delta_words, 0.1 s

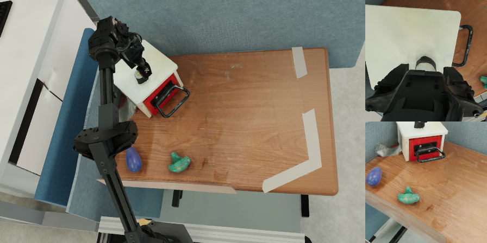R -275 624 466, -1 100 -1, 73 0 -69, 49. Camera 765, -23 87 43, 97 25 0

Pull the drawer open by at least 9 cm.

R right 14 up 20 near 12 tipaway 5 tipleft 4 close 1
